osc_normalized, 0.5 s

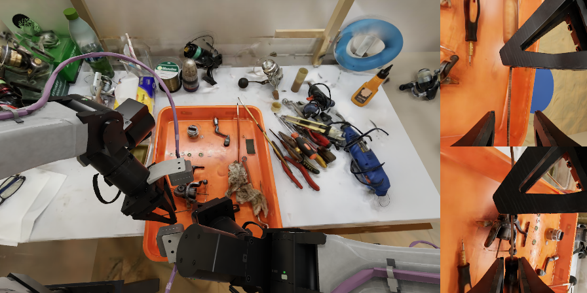R 156 38 111, 58 44 -68, 71 14 69, 11. L 154 94 113, -45 -53 -72, -79 -14 60, 30. Camera 55 13 567, 47 -5 -88, -6 -100 3

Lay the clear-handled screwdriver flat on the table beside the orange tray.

[0.000, 0.000, 0.000, 0.000, 0.000, 0.000, 1.00, -0.002, 0.006, -0.004, 0.000, 0.000, 0.000, 0.41]
